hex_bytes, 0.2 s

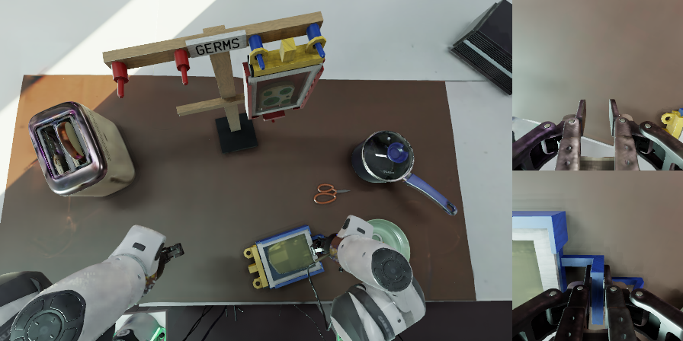R 236 739 -123, -5 100 -2, 95 5 30, 12. L -222 600 -130, -1 100 0, 92 1 39, 30. Camera 763, 2 99 15, 100 -2 0

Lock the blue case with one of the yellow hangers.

80E8018007FB7FE7F5BC0800800800800800800AA3
